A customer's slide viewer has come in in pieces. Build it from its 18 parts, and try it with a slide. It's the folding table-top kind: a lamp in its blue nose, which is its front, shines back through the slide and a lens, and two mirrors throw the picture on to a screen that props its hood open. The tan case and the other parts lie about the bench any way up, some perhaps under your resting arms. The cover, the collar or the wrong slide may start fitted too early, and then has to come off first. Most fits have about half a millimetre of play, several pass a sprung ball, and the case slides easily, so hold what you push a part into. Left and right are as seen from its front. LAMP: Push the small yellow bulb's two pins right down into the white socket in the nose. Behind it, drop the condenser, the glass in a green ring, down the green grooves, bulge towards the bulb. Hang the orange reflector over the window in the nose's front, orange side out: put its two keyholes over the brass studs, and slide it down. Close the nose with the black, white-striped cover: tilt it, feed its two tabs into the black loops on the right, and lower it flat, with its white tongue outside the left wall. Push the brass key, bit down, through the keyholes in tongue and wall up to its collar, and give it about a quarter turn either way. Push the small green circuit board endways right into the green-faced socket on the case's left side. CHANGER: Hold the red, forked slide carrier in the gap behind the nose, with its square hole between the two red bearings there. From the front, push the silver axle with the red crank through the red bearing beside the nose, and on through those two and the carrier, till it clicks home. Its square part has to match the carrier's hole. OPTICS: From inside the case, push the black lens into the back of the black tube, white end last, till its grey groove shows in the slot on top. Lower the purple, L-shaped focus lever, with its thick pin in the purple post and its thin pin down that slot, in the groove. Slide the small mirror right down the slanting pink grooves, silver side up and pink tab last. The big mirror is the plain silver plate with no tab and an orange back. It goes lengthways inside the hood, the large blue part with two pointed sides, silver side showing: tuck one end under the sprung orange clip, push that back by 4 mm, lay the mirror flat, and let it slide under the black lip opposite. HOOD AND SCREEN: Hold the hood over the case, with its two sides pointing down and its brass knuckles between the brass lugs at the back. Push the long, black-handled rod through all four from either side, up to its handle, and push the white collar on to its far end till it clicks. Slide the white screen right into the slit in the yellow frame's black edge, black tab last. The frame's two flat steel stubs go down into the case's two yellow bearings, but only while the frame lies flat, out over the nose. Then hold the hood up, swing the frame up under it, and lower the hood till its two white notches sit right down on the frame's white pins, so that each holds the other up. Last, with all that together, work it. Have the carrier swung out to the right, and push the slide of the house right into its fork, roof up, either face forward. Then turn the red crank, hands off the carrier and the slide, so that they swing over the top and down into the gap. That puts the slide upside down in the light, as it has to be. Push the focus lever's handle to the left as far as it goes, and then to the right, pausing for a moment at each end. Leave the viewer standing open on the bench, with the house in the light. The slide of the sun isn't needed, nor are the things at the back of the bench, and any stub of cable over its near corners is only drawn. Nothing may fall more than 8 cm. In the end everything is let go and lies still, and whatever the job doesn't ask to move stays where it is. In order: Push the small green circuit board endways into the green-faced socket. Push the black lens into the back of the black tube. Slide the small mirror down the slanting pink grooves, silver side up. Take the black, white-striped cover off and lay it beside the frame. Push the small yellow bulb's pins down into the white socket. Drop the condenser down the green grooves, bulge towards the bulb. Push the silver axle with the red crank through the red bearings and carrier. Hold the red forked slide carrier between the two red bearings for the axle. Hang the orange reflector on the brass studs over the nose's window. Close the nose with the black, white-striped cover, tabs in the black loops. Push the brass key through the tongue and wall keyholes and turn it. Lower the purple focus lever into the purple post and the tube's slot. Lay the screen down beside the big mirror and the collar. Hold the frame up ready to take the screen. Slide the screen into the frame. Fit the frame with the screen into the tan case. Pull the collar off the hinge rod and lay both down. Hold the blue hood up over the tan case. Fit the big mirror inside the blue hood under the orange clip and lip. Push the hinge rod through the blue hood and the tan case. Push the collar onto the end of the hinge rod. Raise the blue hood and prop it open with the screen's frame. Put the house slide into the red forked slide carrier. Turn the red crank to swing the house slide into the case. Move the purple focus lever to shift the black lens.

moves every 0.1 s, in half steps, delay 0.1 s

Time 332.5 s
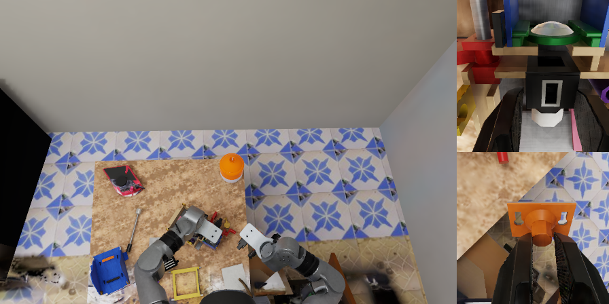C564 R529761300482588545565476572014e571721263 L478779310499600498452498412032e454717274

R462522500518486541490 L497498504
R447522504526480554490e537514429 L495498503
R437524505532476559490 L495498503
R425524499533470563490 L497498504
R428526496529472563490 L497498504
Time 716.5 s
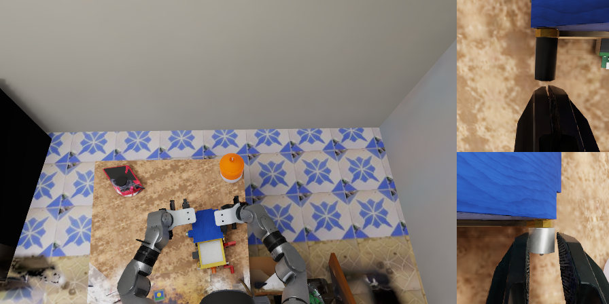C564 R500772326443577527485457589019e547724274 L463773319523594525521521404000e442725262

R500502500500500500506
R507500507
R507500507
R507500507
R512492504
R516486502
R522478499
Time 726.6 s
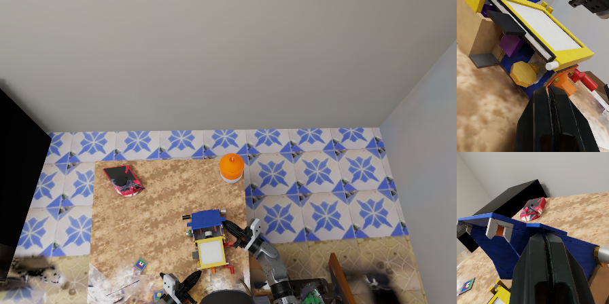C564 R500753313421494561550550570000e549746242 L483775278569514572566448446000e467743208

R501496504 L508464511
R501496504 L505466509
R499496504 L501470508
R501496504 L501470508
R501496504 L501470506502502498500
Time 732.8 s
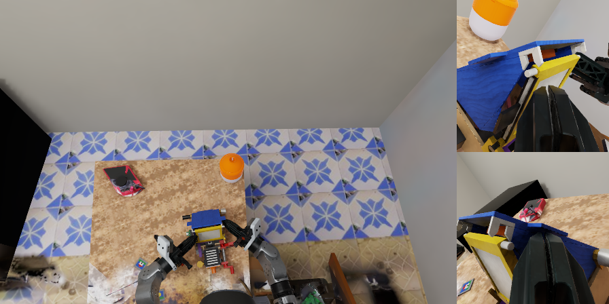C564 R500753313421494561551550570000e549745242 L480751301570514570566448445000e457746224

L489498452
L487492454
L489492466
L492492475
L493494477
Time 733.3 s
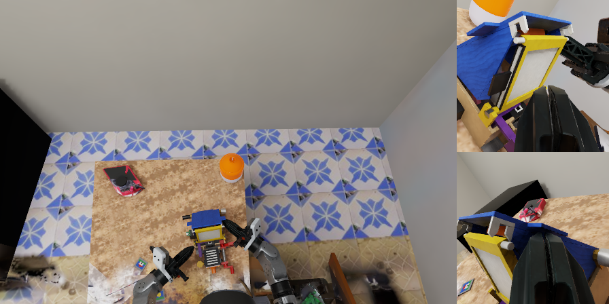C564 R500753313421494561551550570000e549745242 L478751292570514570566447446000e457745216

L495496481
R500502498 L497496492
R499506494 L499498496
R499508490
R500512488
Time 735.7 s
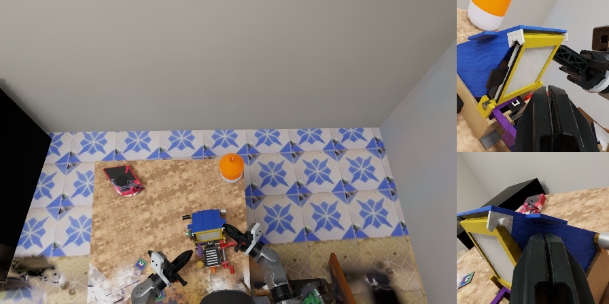C564 R501756310421494561551550570000e549746239 L477751290570514570566448445000e456744214

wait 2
R514500488 L489510508490500511540
R528502478 L478520515479500521540
R534500473 L456538526464494537538
R535496479 L443552530457490546518
R524494489 L433566529456482554506
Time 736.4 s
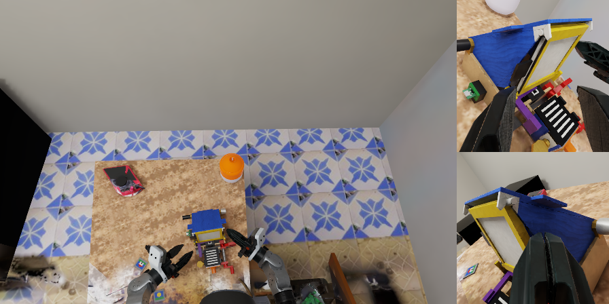C564 R505757306421495561550550570000e551746236 L472755293565533568574453452044e451743219

R514494498 L430572524457476558500
R508496503 L432560510463470561500
R506498503 L433540502470468564500
R506500503 L438502483483460564500
R506500503 L442474471491456563500
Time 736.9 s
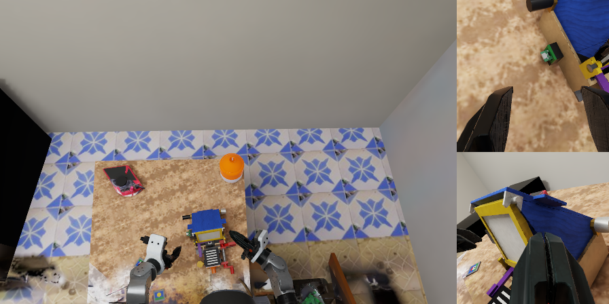C564 R506756305420494560550550571000e552746234 L458765296529572563596482478047e445741230

R506500503 L465440450503456549500
R506500503 L464420444511446546500
R506500503 L460428440521434537500e473472450
R506500503 L468450443525432526500
R504500501 L469492463531432513500
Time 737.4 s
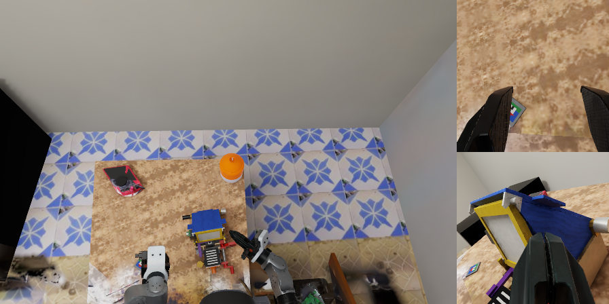C564 R506756305421494561550550571000e552746234 L449755287477570567597518514047e439736224

L453514475534430517500
L444548482532428515500
L445558492536432515500
L452574499535440509500
L462584498530448504500
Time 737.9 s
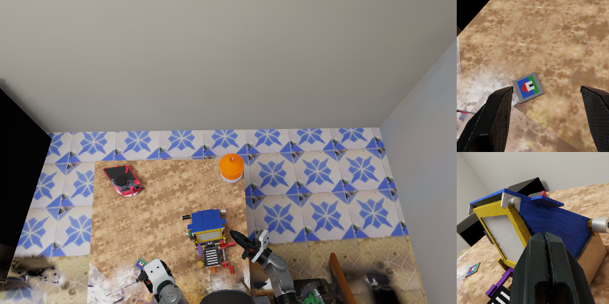C564 R507756305421494561550550570000e552745234 L441765280442556558576512564047e457743211

L470576498524458501500
L477566495518464499500
L484546496514474498500
L486534496510480499500
L494516499506492501500
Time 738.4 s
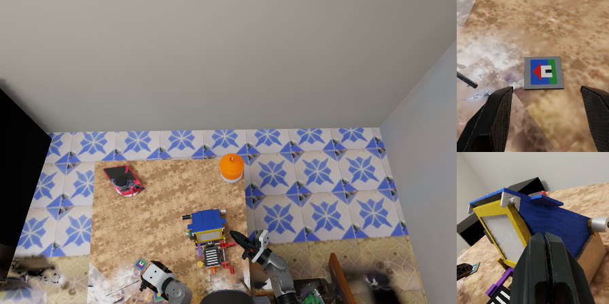C564 R507756305421494561550550570000e552745234 L435780279427551546553499585047e467745212

L498506502
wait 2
L504498501
L504498501
L504498503
L504498503
L504498503
L504498503
L504498503
L504498503
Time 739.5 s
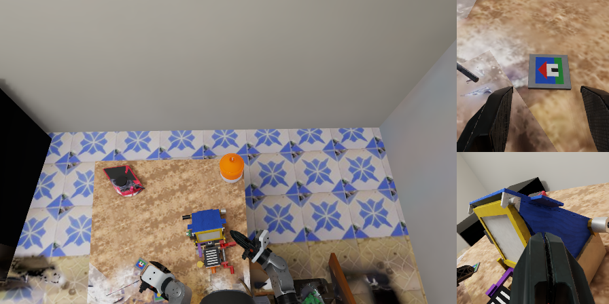C564 R507756305421494561550550570000e552745234 L434781279426550545550497586047e468745213

hold
L504500503
hold
hold
hold
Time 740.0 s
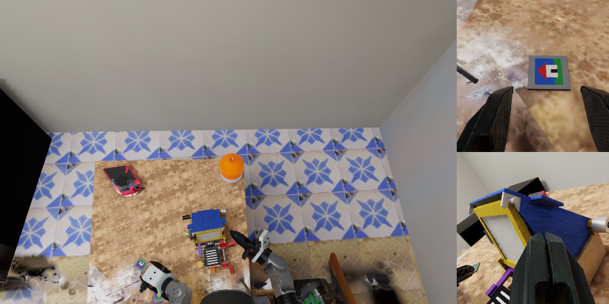C564 R507756305421494561550550570000e552745234 L435781279426549545551498586047e468745213

hold
L497502504
L495504505
L491506507
L491506505
L489506504
L487508504
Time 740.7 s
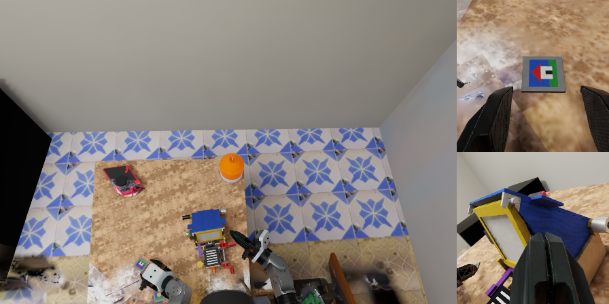C564 R507756305421494561550550570000e552745234 L434782280426549546551498586047e468746215

L487508504
L488506502
L488506502
L487506504
L485508504
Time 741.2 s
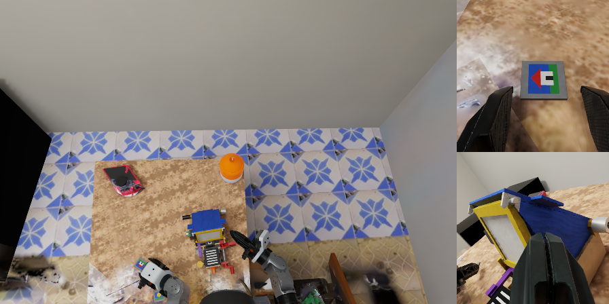C564 R507756305421494561550550570000e552745234 L432783282426549546552499586047e467746216

L488506502
L486506502
L487504504
L485506506
L488504502
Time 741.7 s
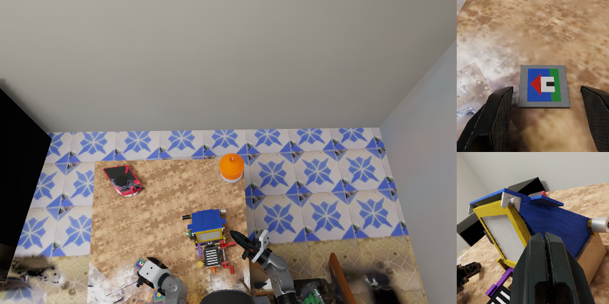C564 R507756305421494561550550570000e552745234 L431784283426549546552499586047e466747217

L490504501
L492500499
L494500499
L494500499
L494500499
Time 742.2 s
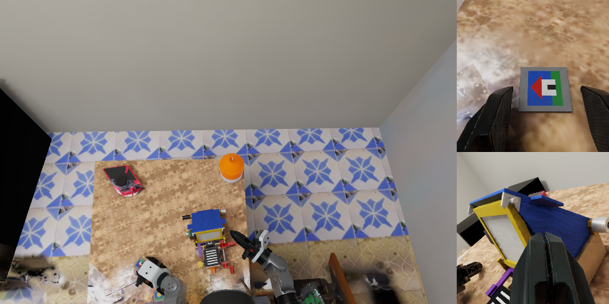C564 R507756305421494561550550570000e552745234 L430785283426549546552499586047e466747218

L494500499
L494498499
L496498499
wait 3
L498502502
L498506502
L498508500
L498510498500500500460
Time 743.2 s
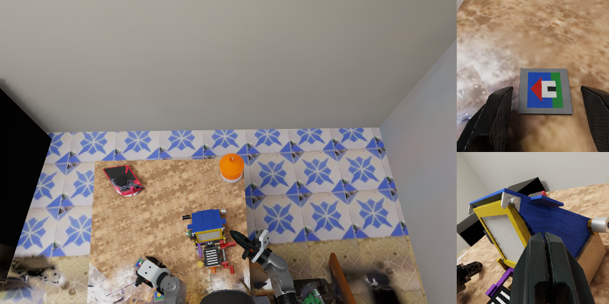C564 R507756305421494561550550570000e552745234 L430785283426549546551498586047e466747218

L498514498498502500460
L502514498498502500466
L503514496496502499466
L505514495494502499466
L505514493492502497490
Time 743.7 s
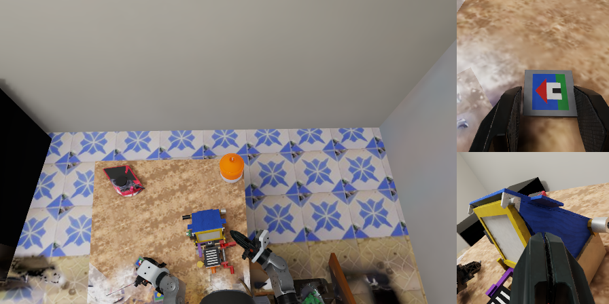C564 R507756305421494561550550570000e552745234 L429785284425547547551496586035e466747219

L505514493492502497490
L505512493492502497490
L505510493494502499490
L500500500500500500490
hold
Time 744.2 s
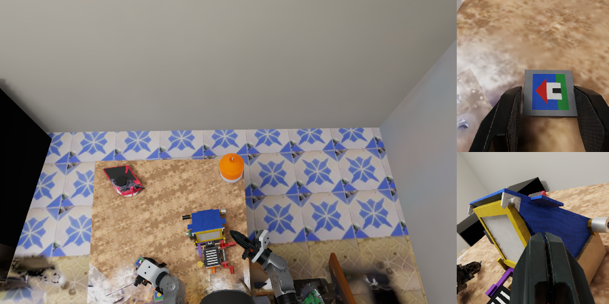C564 R507756305421494561550550570000e552745234 L429785284425547546551497586035e466747219

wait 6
R517490494 L500490498
R532480487 L500478498
R550468479 L502472500
R554460478 L499470504
R547464483 L513466508506506503490
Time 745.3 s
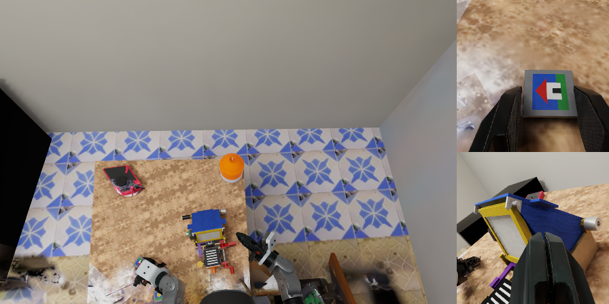C564 R513753302421495561551550570000e556744231 L429782284425548546551496586035e465747217

R536470487 L525456512509510505490
R519482495 L540436528522524513490
R508490497 L550418544535536523490
R504498501 L557408553546546531490
R504500501 L563406554552552534490
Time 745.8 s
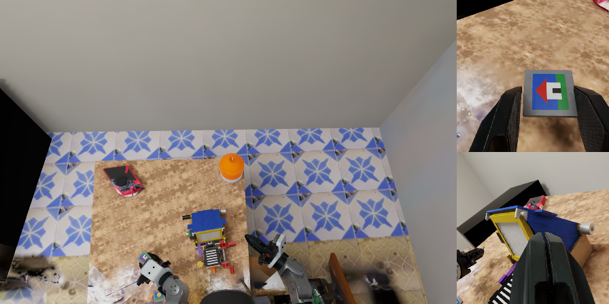C564 R518749300421494561550550571000e560742228 L435772288430536562563490577035e464745214

L568410548551556536490e489494490
L571416541547556537490e486496496
L574420531545556539490
L579422526542558543490
L582428518542558545490
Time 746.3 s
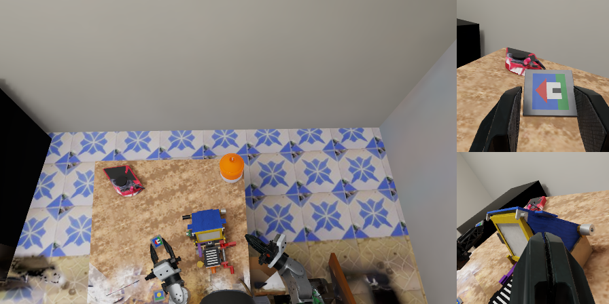C564 R519749300421493561550550571000e560742228 L449754298458494590590488542035e461744214

L585434510540558544490
L587444501538556546490
L588448495535556548490
L589458489531556549490
L587466482531556551490
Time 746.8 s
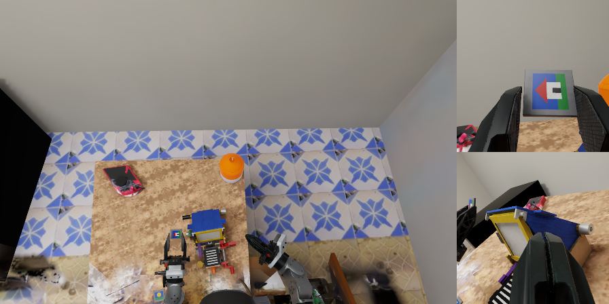C564 R519749300421494561550550570000e560742228 L467741301506461592599515500035e453744219

L586478478529552553490
L583484474528552555490e477494531
L579494469526550558490
L571500468526546558490
L567510469525544562490
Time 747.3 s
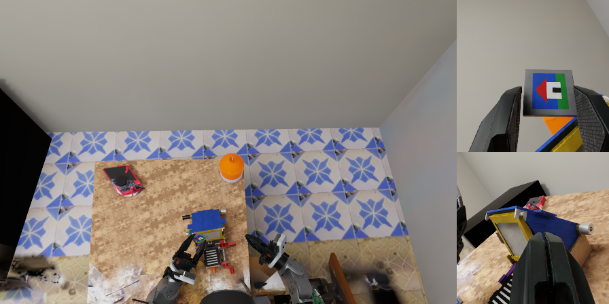C564 R519749300421494561550550570000e560742228 L486736296557457570578555470035e447743226

L563514469525542562490
L558520466525542564490
L556526466523540564490
L547534470523536564490
L540536474523534566490
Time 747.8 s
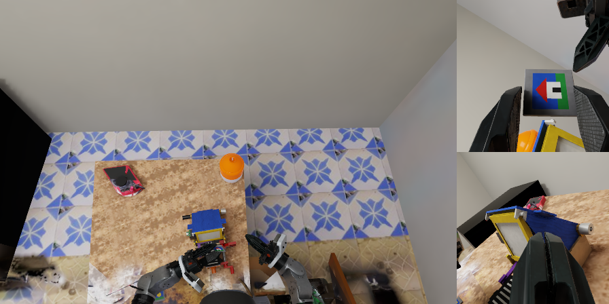C564 R519749300421494561550550570000e560742228 L500741289590484540531588464035e441739233

L532542476522530568490
L527544480522528568490
L520548485524526570490
L516550488524524570490
L509552493524522572490
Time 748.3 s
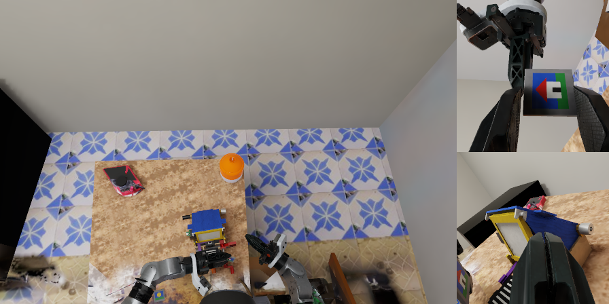C564 R519749300421494561550550570000e560742228 L507752283594529517475594479034e439735240

L506554499524520570490
L506554503523516566490
L507552505520512559490
R498500484505496497516 L511540506516506543490
R498502469511492496516 L511530508512502528490
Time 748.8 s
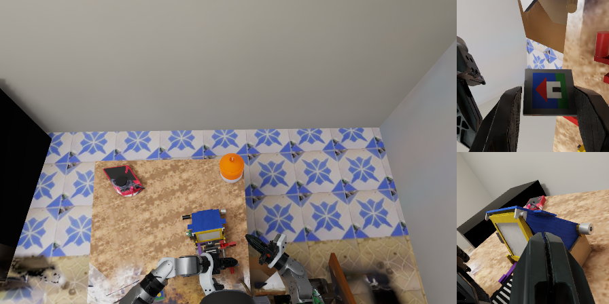C564 R519749300421494561550550570002e560742228 L510764281572568512431573499034e441735248

R498520447522480491512 L505514509506500513490
R496538431532470489500 L501502510505500505490
R499560425531464482500 L499496510
R499568427527462480500 L498496512
R497564439521464481500 L499494510
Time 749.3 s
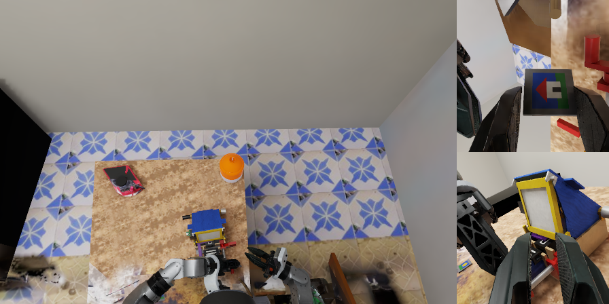C564 R519756288411491545539534585016e560742225 L511768281566574513425566502034e444736250

R497558451515470482500 L499494510
R497546465510478487500 L499492510
R498538475505484491500 L499492510
R496522487503492494500 L499492510
R497512492e507498507 L499492510
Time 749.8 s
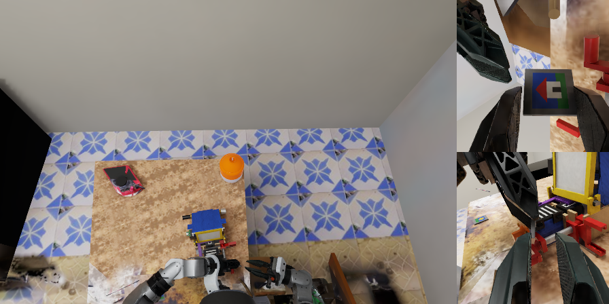C564 R520765280404496527526522594016e560743229 L511768281566574513425566502034e444736250

R495504495e508496503 L499492510
R496502497 L499494510
R496502499 L499494508
L499496504
hold
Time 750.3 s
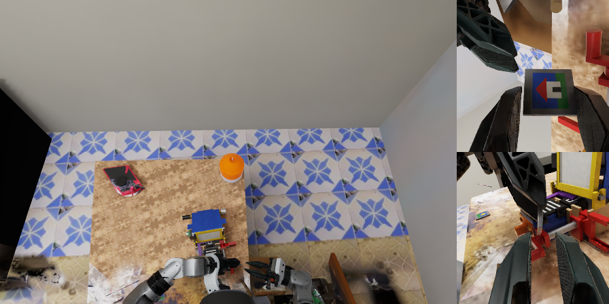C564 R519766279404497526525522594016e560742230 L511767282566574514425566503034e444736250

hold
hold
R498502498
R498502498498502502500
hold
